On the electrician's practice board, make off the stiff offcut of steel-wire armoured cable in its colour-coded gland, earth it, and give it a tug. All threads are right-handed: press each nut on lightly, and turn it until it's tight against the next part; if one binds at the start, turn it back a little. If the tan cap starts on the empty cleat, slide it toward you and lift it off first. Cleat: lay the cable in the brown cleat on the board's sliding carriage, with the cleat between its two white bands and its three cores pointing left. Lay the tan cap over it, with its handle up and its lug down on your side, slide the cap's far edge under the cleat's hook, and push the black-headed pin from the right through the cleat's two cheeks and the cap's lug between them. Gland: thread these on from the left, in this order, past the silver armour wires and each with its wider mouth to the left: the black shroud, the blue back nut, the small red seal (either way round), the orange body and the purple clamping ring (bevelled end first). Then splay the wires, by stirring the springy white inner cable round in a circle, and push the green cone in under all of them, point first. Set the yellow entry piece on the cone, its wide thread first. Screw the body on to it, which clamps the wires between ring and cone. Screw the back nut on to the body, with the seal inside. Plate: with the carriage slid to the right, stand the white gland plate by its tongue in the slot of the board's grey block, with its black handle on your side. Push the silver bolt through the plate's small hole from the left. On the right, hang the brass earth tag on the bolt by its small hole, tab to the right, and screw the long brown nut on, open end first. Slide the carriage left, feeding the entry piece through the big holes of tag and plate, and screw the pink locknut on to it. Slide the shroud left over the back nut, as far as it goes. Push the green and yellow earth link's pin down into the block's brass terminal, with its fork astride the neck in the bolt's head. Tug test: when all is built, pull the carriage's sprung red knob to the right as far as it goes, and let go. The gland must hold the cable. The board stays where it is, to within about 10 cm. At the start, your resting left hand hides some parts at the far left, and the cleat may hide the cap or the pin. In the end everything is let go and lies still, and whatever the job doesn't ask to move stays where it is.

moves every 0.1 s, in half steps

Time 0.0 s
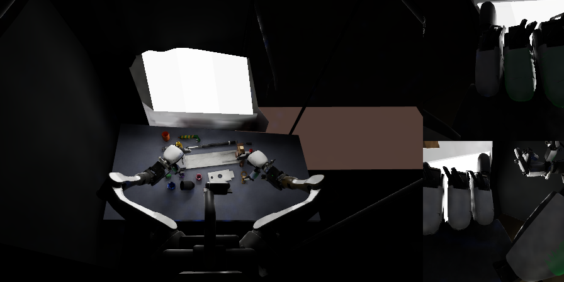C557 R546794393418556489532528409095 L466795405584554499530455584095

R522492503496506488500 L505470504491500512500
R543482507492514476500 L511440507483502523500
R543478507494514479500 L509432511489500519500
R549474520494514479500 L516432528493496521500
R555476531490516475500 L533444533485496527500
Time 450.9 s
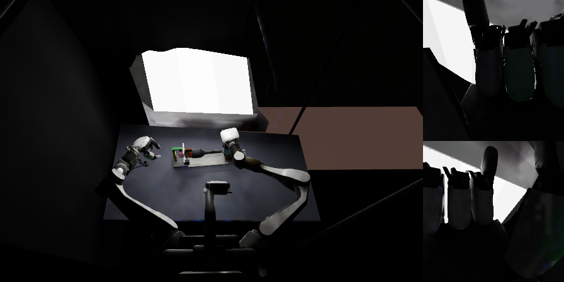C557 R521784425456587521503525403051 L427790416594531515486496599036

R613516516506496511500
R615520514505494509500
R608530515499494506500
R609542517494494499500
R599548517490492500500
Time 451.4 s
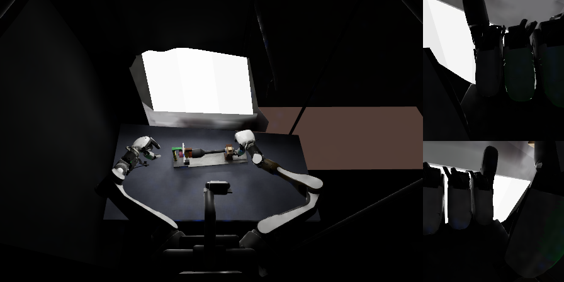C557 R538789426440579515507524403051 L427790416594531515486496599036

R582560515485494494500
R569570514485498487500
R550566512484500492500
R529548508489498493500
R512536506497498492500
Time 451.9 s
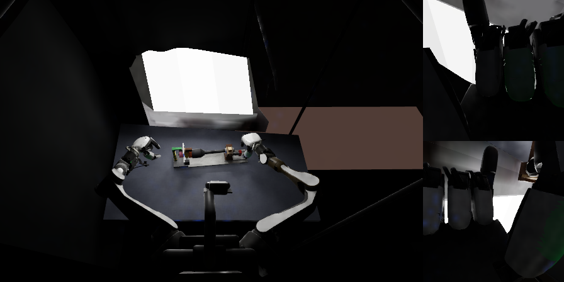C557 R549804427440580502510510401051 L427790416594531515486496599036

R498528507
R492526506
R491524505
R496518505
R502510506
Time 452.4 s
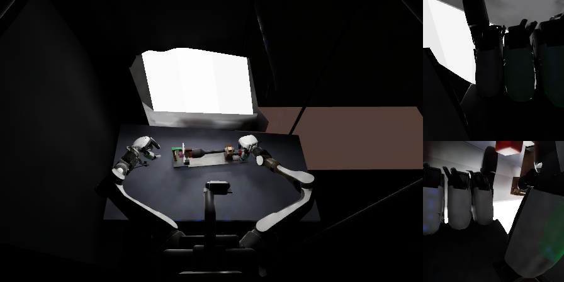C557 R546809427440580500511509401051 L427790416594531515486496599036

R505508506
R505508506
R505512506
R502512506
R503510508
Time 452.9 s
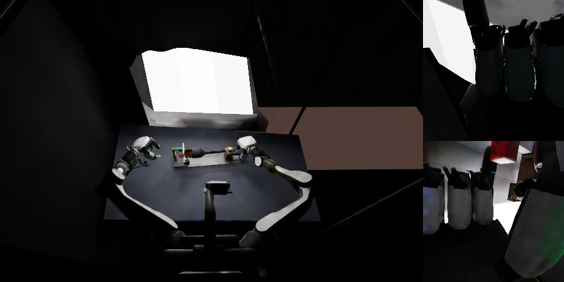C557 R544812427441580501511509401051 L427790416594531515486496599036

R508504507
R511500507
R513498507
R513496507
R512496506
R513496507
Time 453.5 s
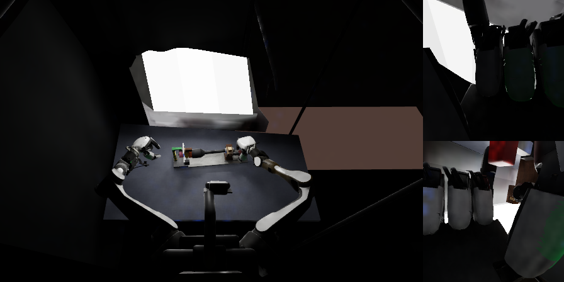C557 R544812428441581501511509401051 L427790416594531515486496599036

R511498504
R508500504
R504500502
hold
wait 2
R501500502500500500487
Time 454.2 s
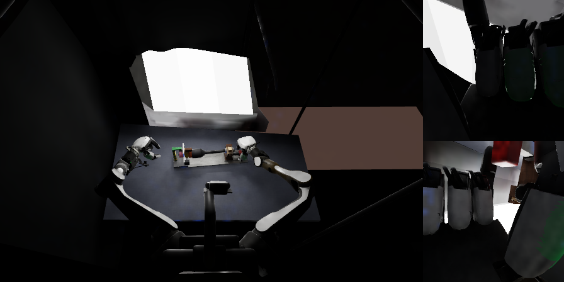C557 R544812428441581502511510401051 L427790416594531515486496599036

R501500502500500500487
R501500502500500500460
R500500500500500500461
R500500500500500500474
R500500500500500500482
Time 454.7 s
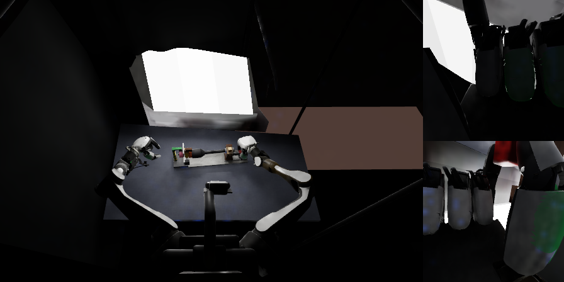C557 R545812428441581502511510401022 L427790416594531515486496599036

R500500500500500500482
R500500500500500500482
R506500501
R514500502
R520500502
R524498504
R525498506
